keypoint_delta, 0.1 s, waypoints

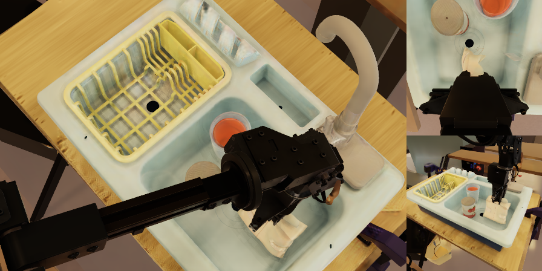R 86 633 167, -8 100 -2, 74 7 67, 11. Camera 733, 0 93 37, 100 0 0

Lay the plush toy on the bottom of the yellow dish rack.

R479450507538503516522497501
